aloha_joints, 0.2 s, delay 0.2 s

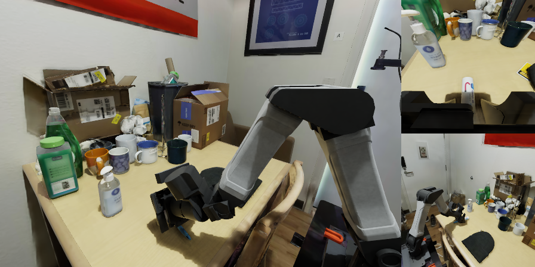R joints 27 120 51 33 29 19, 438 143 12, 85 -11 -51, -13 -99 1, 64. Camera 107 409 425, 61 -72 -33, -75 -66 5
[0.466, 2.086, 0.884, 0.573, 0.503, 0.330, 0.86]

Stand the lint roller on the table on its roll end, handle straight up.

[0.452, 2.105, 0.905, 0.585, 0.469, 0.303, 0.27]
